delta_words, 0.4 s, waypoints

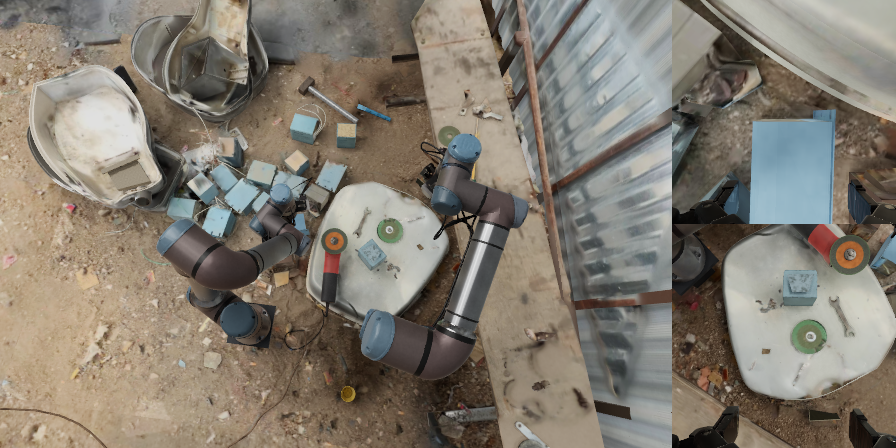R 314 1191 468, 0 100 -1, -61 1 79, 88. L -189 1620 520, 0 100 -1, 16 -1 -99, 87. Camera 1615, 0 95 30, 100 0 0

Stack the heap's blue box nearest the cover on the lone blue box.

R right 0 tipaway 0 close 1 L down 52 away 2 tipaway 0 open 1
